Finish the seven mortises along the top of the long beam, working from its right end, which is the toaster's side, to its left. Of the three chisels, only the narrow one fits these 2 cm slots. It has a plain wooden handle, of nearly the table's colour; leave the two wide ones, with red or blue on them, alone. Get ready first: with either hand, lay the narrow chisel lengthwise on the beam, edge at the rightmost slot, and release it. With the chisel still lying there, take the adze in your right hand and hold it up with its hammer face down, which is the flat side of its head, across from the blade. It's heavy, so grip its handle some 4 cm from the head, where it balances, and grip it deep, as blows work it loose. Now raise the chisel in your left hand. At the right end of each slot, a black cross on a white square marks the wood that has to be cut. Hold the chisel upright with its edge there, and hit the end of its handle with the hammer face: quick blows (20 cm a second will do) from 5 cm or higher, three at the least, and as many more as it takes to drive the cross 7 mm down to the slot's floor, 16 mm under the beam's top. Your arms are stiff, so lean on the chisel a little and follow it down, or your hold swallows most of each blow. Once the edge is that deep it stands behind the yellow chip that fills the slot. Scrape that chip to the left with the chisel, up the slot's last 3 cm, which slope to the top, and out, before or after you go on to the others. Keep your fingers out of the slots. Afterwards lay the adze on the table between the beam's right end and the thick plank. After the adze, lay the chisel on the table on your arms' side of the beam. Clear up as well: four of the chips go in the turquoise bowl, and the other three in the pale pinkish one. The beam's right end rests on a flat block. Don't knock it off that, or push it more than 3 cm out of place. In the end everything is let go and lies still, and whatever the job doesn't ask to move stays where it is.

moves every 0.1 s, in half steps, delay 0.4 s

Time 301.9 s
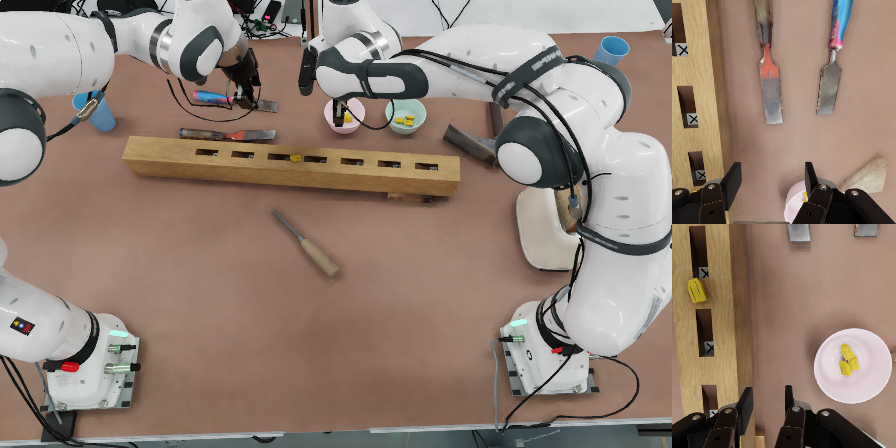C565 R500730432497600499509501600033e580627348 L446720442514598516507482598062e379612336

R446500470504500493500 L394480431488498510506
R446498470504500493505 L395480433490498511507
R450500475504500493505 L400482436491498509500
R467500486504500493505 L422488445495498506500
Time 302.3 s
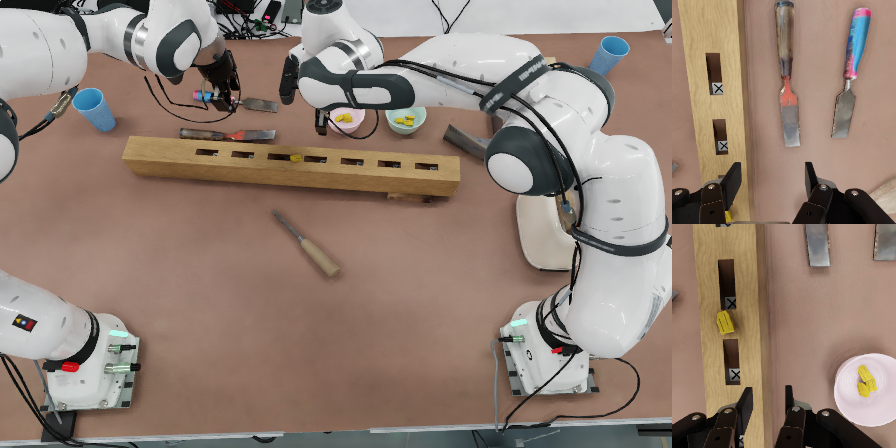C565 R490731425497600499509502600033e575629347 L433717436510599511508489599062e374608330

R473500491504500493500 L431490450495498506500
R479500496504500493500 L439494451496498504500
R483500498504502493500 L442494455496498504500
R485500499504502493500 L447494458497498505500
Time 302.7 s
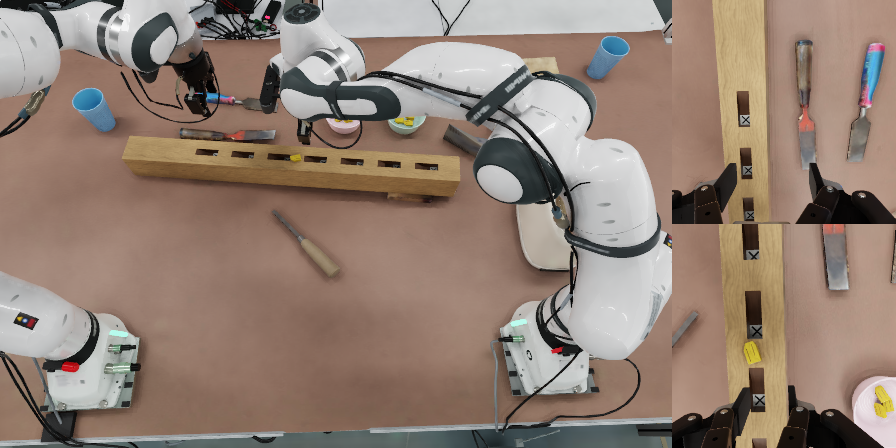C565 R480730418497600498508502600038e571632346 L420714430505600505508494599069e370605325

R489500499505500494500 L453494460
R493500501505500494500 L456494462497498505500
R495498502506500492500 L460496464
R496498503505500491500 L459496466
